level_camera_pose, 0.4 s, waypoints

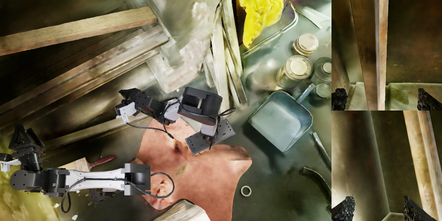R -186 1241 411, -78 41 47, -10 -82 56, 51. L -455 952 201, -31 0 95, -2 -100 0, 70. Camera 1498, 0 96 27, 100 0 0
R454810353422541547490418556051 L386738300469500595498400500070

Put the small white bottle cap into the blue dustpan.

R449845364414550510480448583052
